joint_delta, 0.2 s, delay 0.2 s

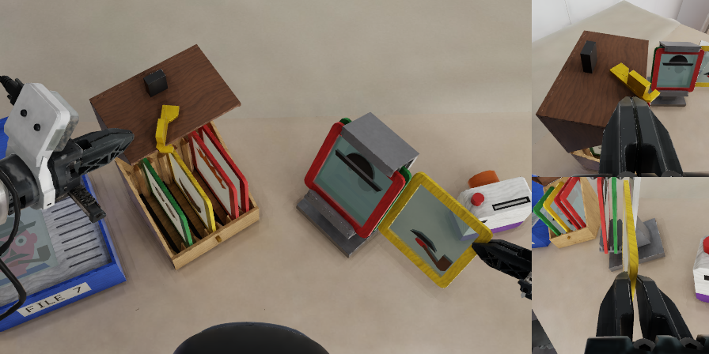R joints -14 -75 5 23 68 24 67, 295 -247 126, 50 79 -36, 67 -61 -42, 5. L joints -59 93 -14 -8 -91 54 -26, 322 161 288, 68 -63 -38, -68 -73 1, 0. Camera -3 -3 859, 45 3 -89, 7 -100 1

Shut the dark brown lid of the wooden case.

R505496499499500502498495 L499500501504503501502500
